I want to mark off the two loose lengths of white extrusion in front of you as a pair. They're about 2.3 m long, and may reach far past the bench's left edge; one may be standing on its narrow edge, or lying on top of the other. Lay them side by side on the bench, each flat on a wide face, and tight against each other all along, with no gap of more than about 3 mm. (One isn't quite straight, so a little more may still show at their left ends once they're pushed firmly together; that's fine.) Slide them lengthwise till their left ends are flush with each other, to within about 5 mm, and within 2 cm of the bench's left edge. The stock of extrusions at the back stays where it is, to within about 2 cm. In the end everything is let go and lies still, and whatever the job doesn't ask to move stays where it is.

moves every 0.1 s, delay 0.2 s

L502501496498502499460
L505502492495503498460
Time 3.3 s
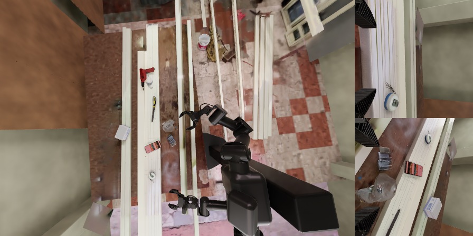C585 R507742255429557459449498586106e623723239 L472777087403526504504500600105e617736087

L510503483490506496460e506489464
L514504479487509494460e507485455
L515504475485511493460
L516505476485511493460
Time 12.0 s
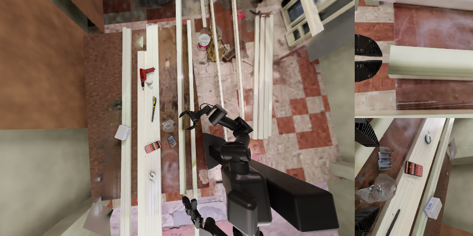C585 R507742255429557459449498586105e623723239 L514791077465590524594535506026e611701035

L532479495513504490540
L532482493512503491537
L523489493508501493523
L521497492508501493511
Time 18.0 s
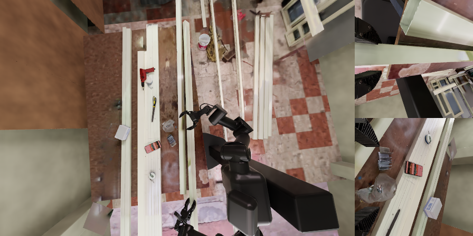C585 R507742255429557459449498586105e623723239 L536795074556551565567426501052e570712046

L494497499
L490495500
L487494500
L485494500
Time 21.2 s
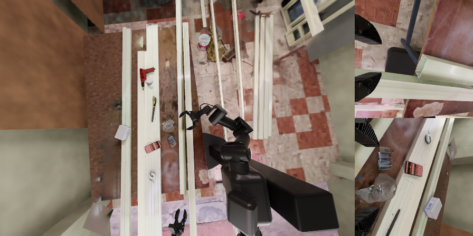C585 R507742255429557459449498586105e623723239 L505793046518589542592469526054e570700037

L477511414477496523500e517508499
L486504412477497522500e520507498
L496499411477498519500e520506498
L506495412478499516500e519505498
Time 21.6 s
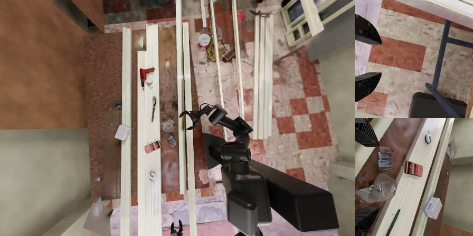C585 R507742255429557459449498586105e623723239 L494798015488598514594507532054e575703037

L515492419479500514500e519504498
L524490427480501511500e521503498
L531490435482502509500e520502498
L534491443485502507500e518500498
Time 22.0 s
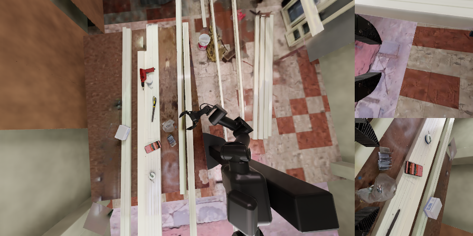C585 R507742255429557459449498586105e623723239 L496794000463590479588542521054e584705036

L537493452488503504500e516500498
L536494461490503503500e514499499
L533495469492502502500e515500499
L529498479494502501500e513500499
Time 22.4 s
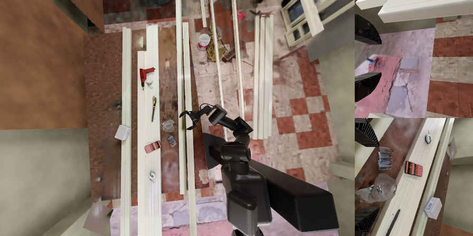C585 R507742255429557459449498586105e623723239 L509790000454581464585552507054e590705035

L521498486496501501500e510500500
L514500492e506500500
L506501497e502500500
L502501499
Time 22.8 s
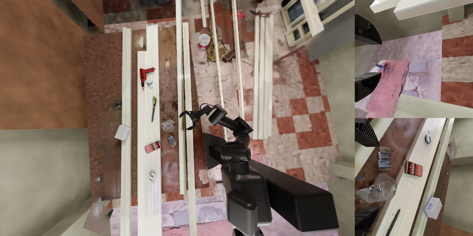C585 R507742255429557459449498586105e623723239 L517789000452578460585553502054e594704035

hold
hold
hold
hold
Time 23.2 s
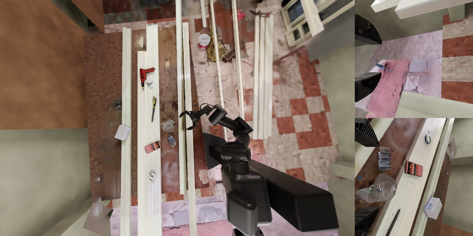C585 R507742255429557459449498586105e623723239 L518789000452578460585553502054e594704035

L505505502500500500460
L510510504500501500460
L519518508501501500460
L525523510502501500473
L523522510502500499486
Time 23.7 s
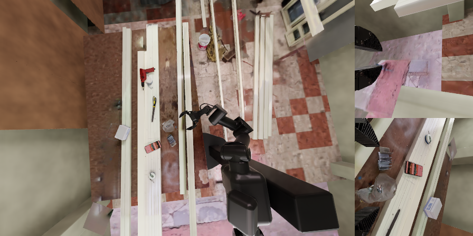C585 R507742255429557459449498586105e623723239 L521792000451578461584554501015e596705035

L522521513
L521520517501501500500
L516515527
L508507532502501500500
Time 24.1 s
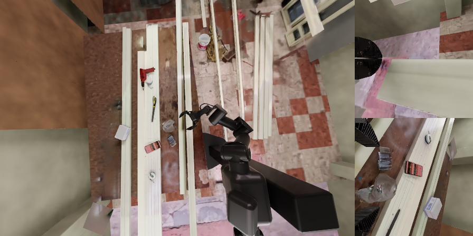C585 R507742255429557459449498586105e623723239 L530801000451579463585553502000e604708038

L501502537
L501503540503502500500
L500503539504502500500
L500503538503502500500
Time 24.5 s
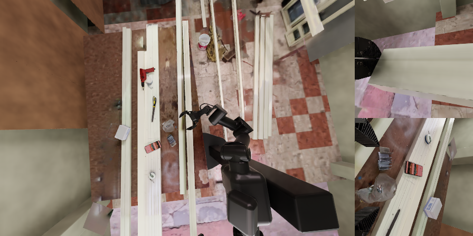C585 R507742255429557459449498586105e623723239 L532802000451579464585553502000e614711042

L500502539503502500500
L500503541504502500500
L500502540504502500500
L500501540503502500500
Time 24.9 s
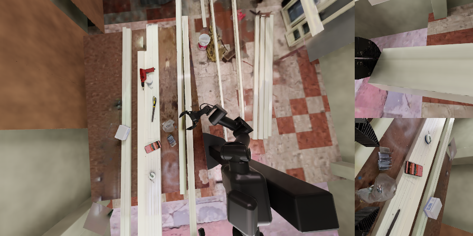C585 R507742255429557459449498586105e623723239 L531802000450581469585553502000e623713048

L500502540503502500500
L500502541504503500500
L500502541504503500500
L500502540504502500500
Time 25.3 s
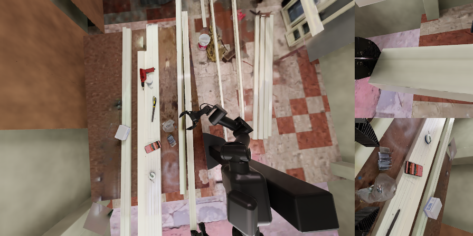C585 R507742255429557459449498586105e623723239 L531802000449582474585553502000e629715054

L500502541504502500500
L500502542503502500500
L500502542503502500500
L499502542504502500500
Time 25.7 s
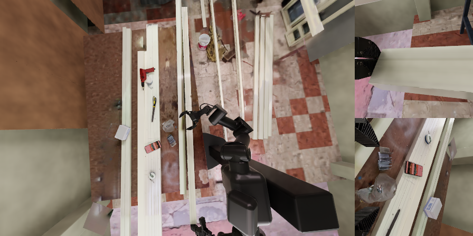C585 R507742255429557459449498586105e623723239 L531802011448583478584553502000e634716060

L499502542504503500500
L499501541504503500500
L500501542504502499500
L500501542504502500500
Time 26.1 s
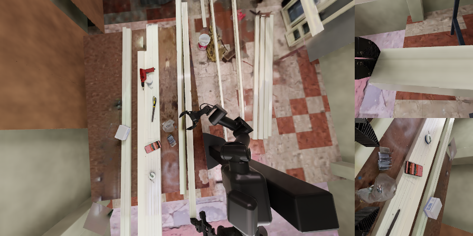C585 R507742255429557459449498586105e623723239 L530803026447583483584553502000e638718066

L499501542504502500500
L500501541504502500500
L499501542504502500500
L500501542504502500500
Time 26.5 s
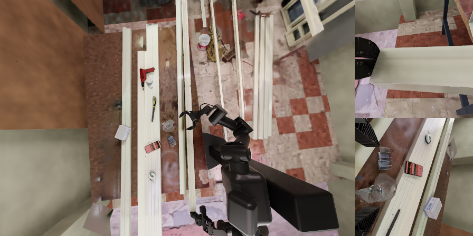C585 R507742255429557459449498586105e623723239 L530803041447584488585553502000e640719072

L499501542504502500500
L499500542504502500500
L499500542504503500500e505497505
L500500540503503500500e505496501
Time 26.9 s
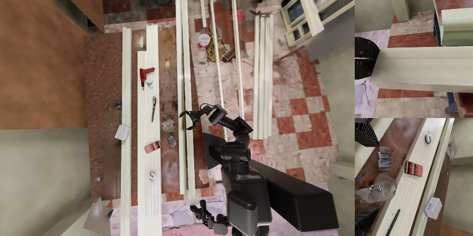C585 R507742255429557459449498586105e623723239 L530803056447585492585553502000e642720077

L500500536503502500500
L500500532503501500500
L500500526503501500500
L501500516e501496493
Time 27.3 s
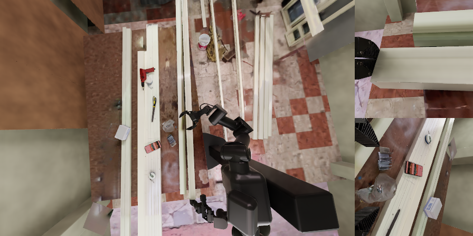C585 R507742255429557459449498586105e623723239 L530803067447585495585553502000e644719078

L501500514e501496490
L501500515
L501501517
L501501514
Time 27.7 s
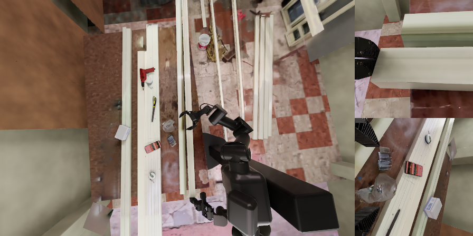C585 R507742255429557459449498586105e623723239 L529803073447585497585553502000e644719078

L501500512502501500500
L500500512e500498494
L500499512e499498493
L501499512
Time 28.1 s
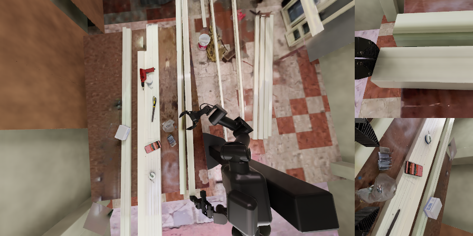C585 R507742255429557459449498586105e623723239 L529803076447585498585553502000e644719079

L501500510
L501500506
L501500504
L501500504
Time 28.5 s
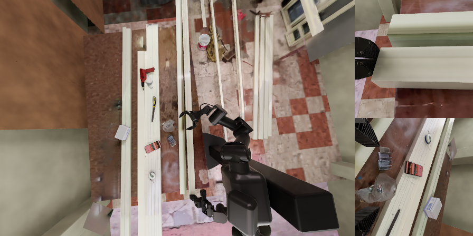C585 R507742255429557459449498586105e623723239 L529803078447585498585553502000e644718077

L501500504
L501500504
L501500503
L501500502
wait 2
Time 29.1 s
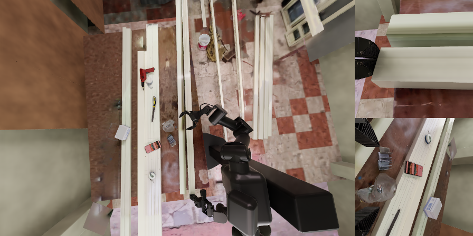C585 R507742255429557459449498586105e623723239 L530803079447585499585553502000e644719078

L500500504
L500501507
L500501509
L499500506
L498499503e498499494
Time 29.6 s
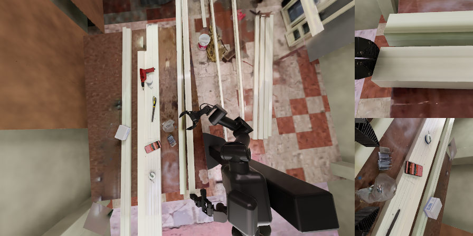C585 R507742255429557459449498586105e623723239 L530803081447585499585553502000e644719078

L498499502e498499493
L498499502
L498499501
L498499500
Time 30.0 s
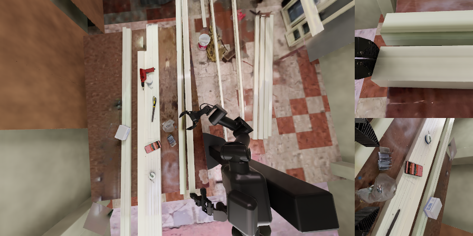C585 R507742255429557459449498586105e623723239 L530803082447585499585553502000e644719077

L498499499
L498499499
L498499499
L498499499
L498499499
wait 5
L500498491
L501497482
L492497472
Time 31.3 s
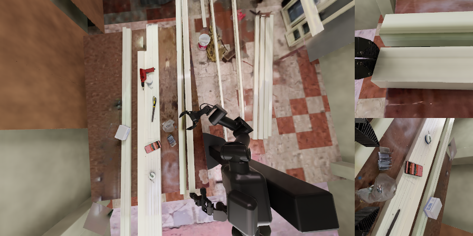C585 R507742255429557459449498586105e623723239 L529803082447585500585553502000e643719077

L484497468
L486497476
L480499487
L476501496
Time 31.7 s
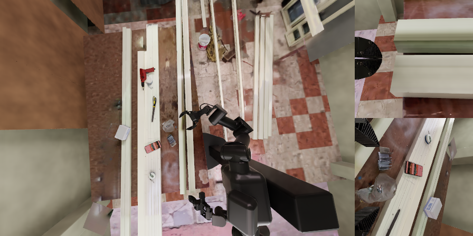C585 R507742255429557459449498586105e623723239 L525801072446584499584554502000e639720072

L472499497
L478500497
L485501497
L489501497
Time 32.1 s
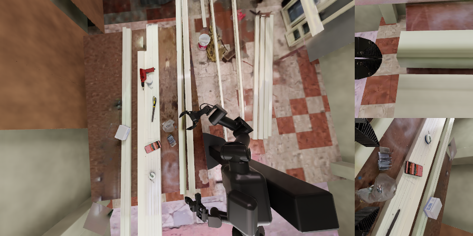C585 R507742255429557459449498586105e623723239 L515801072447585499585553502000e633724070

L491501497
L491501498
L492501498499500499500
L493501498
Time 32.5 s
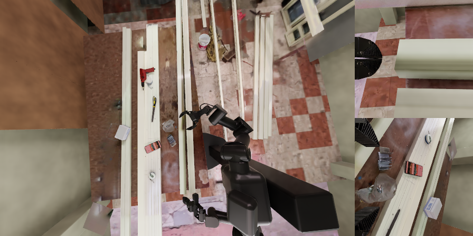C585 R507742255429557459449498586105e623723239 L511801072446584500584554502000e629726070

L493501497
L494501497
L497501497
L499501497
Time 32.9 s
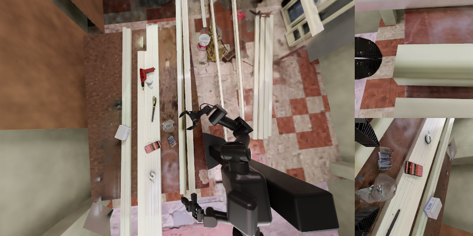C585 R507742255429557459449498586105e623723239 L508801072447585499585553501000e626728070

L501502498
L501502498
L501502498
L501501497
L501501497
L502501497
L502501497
L501501497
L501501498
L502501498
L502501497
L501501497
L501501498
L501502501
L501502503
L501503510
